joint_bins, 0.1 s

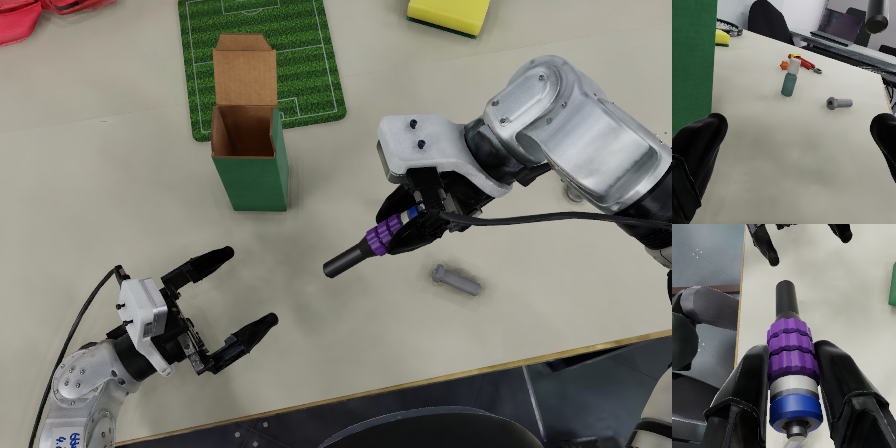R joints -91 -63 56 4 50 48 79, 269 -57 172, -19 68 -71, 97 3 -23, 26. L joints -19 54 -30 10 -63 -15 -55, 273 92 75, 39 -92 3, -90 -37 24, 81. Camera 103 28 672, 34 -7 -94, -20 -98 0

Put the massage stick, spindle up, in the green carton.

128 128 128 128 128 128 128 2 130 129 127 118 133 130 150 255
